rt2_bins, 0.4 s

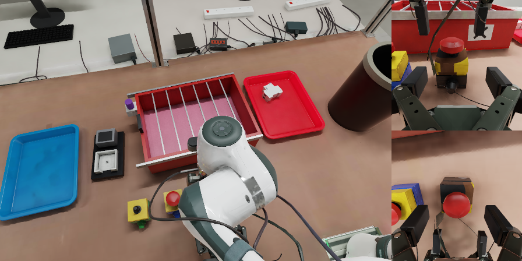R 301 -89 108, 0 0 -100, -9 -100 0, 82. L 227 -90 77, 96 -13 -24, -12 -99 2, 83. Camera 143 -7 790, 47 -10 -88, -22 -98 -1

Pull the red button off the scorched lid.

0 127 129 128 128 128 130 0 128 128 128 128 128 128 0
